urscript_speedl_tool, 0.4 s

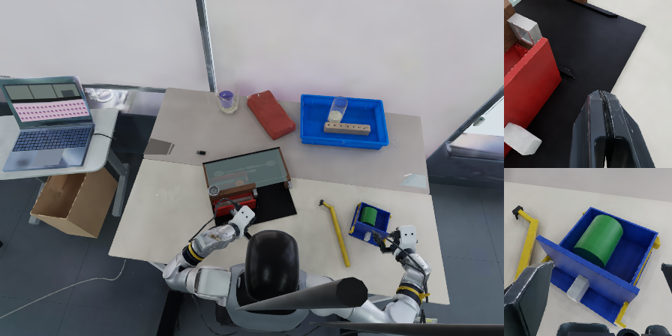R 460 984 290, -15 54 83, 99 6 14, 80. L 19 1018 350, 59 57 57, 69 0 -72, 0. Camera 1093, 1 88 48, 100 -1 0

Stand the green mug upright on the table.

speedl(in_tool([0.050, 0.014, 0.087, -0.11, -0.52, 0.40]), a=5) # right
rq_move(6) # right
speedl(in_tool([0.000, 0.000, 0.000, 0.00, 0.00, 0.00]), a=5) # left
rq_move(255) # left
